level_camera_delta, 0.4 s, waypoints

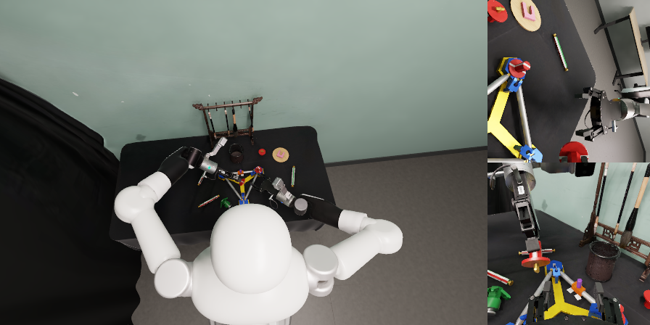R 42 1107 438, -79 13 60, 60 -4 80, 57. L -53 1084 431, 80 56 -20, 47 -80 -37, 18. Camera 1267, -2 90 44, 100 2 0

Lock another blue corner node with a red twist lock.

R523533588468530478501 L456513544516493547482
